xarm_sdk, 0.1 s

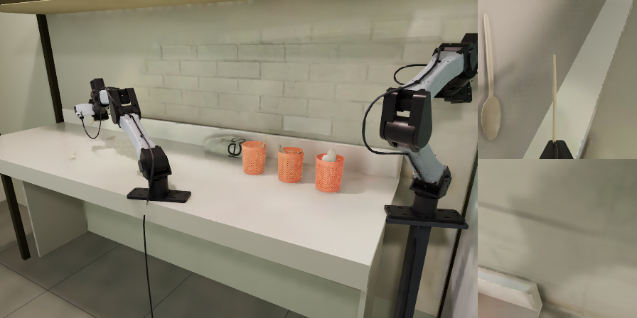R 193 -447 306, 85 -1 -53, -2 -100 -1, 98. L 506 913 149, 62 63 -47, 34 33 88, 1. Camera -943 -29 478, 93 16 -33, 17 -99 -1
right.set_servo_cartesian([192.5, -447.0, 305.7, -179.4, -57.8, -1.4])
right.set_gripper_position(849)
left.set_servo_cartesian([505.6, 913.4, 149.1, 118.1, -0.4, 135.2])
left.set_gripper_position(4)

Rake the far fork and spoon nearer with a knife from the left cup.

right.set_gripper_position(850)
left.set_servo_cartesian([510.3, 913.8, 157.8, 116.0, 0.2, 134.7])
left.set_gripper_position(0)
